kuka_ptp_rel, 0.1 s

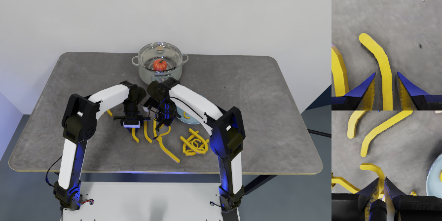R joints 40 112 100 -76 2 -17, 293 -62 109, -1 -1 -100, 86 -51 0, 6. L joints -30 127 99 -74 6 151, 316 99 13, -27 1 -96, 1 100 1, 24. Camera -151 -42 852, 57 -1 -82, 0 -100 2

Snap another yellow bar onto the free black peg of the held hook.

R: GRIP(0.0)
L: GRIP(21.0)
